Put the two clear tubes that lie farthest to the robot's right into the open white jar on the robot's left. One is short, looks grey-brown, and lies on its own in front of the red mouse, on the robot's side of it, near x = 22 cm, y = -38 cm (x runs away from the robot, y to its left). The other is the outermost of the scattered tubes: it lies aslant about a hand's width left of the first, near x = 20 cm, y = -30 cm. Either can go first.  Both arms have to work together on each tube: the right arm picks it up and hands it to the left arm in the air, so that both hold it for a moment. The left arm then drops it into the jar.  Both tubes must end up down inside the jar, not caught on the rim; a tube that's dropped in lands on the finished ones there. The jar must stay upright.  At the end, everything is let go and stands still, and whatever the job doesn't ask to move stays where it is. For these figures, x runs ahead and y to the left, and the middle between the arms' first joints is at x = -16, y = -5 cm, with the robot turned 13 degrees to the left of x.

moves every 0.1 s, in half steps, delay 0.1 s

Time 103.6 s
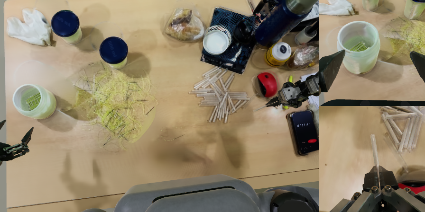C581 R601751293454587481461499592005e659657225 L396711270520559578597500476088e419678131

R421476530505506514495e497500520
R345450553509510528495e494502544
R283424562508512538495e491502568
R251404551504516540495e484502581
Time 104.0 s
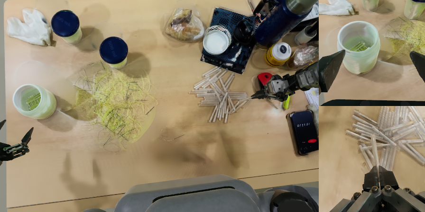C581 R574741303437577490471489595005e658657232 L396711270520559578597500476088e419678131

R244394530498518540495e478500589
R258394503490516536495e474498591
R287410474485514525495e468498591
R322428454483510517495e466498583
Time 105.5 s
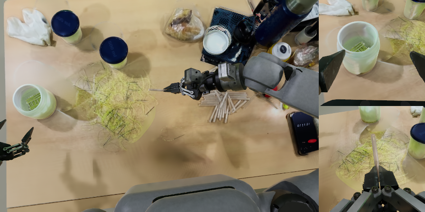C581 R505714298417556496495500600005e648656260 L396711271521559578597500474088e418677132

L548488552500528506500e434468543
L565486565498534508500e421460560
L585488574498540508500e410454580
L604490579500546508500e407452598
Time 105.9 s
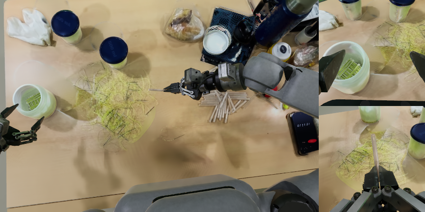C581 R505714298417556496495500600005e648656260 L410708284536561571587505452088e402670145

L625498576500550506500e411452616
L643502571498554502500e416456634
L659506559498556500500e427462649
L670508546498556498500e441470655
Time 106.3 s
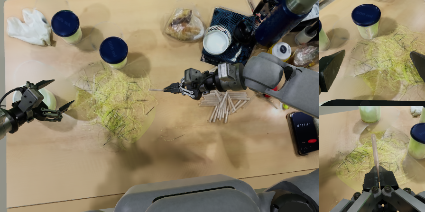C581 R505714298417556496495500600005e648656260 L439707299558562553563507423088e386662170

L677512528496556496500e459478658
L676512512496554494500e475488657
L668510498496548492500e489496646
L653508485496544490500e502500632
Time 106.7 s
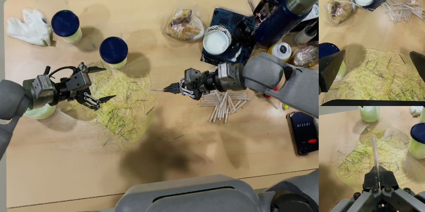C581 R505714298417556496495500600005e648656260 L474709302576560526530503405088e380658200

L635506480496538490500e509504617
L609506477496530492500e514508595
L581504478498522494500e513508569
L549500488500514494500e508506540
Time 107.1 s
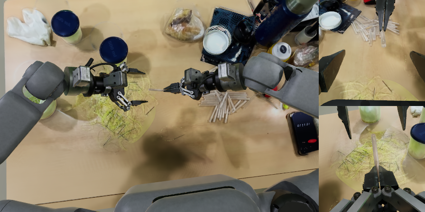C581 R505714298417556496495500600005e648656260 L497710297583556507508501400088e381659219

L518500497500506498500e503502516
hold
hold
hold
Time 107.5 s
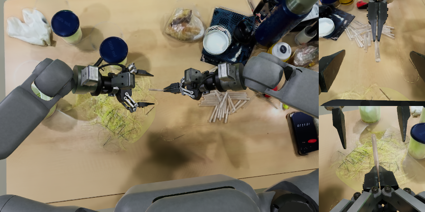C581 R505714298417556496495500600005e648656260 L500710297584555505505501400088e382659223

hold
L500498502500500500460
L502498502500500500460
L502498502500500500460
L500498500500500500460
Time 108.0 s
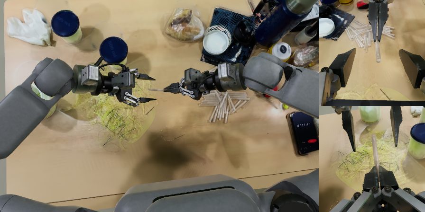C581 R505714298417556496495500600005e648656260 L500710297583555505505501400049e382659223

L500498502500500500460
L500500500500500500462
L500500500500500498477
L500500500500500498492
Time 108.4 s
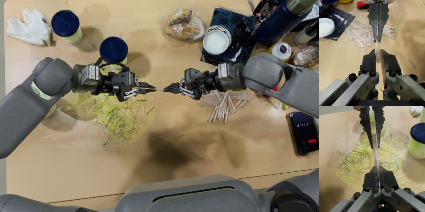C581 R505714298417556496495499600005e648656260 L500710297584555505505501400006e382659223

L500500500500498500495
L500500500500498500495
L500500500500500500495
hold
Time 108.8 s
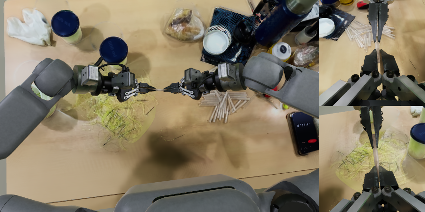C581 R505714298417556496495500600005e648656260 L500710297584555505506500400006e382659223

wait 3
R500502500500500500517
R500502500500500500517
R500500500500500500514
R500500500500500500505
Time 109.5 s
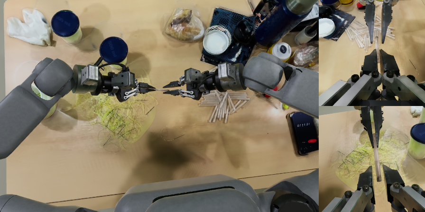C581 R505714298417556496495500600020e648656260 L500710297584555505505500400006e382659223

hold
hold
hold
R508492500500500500521
R516482501500500500521
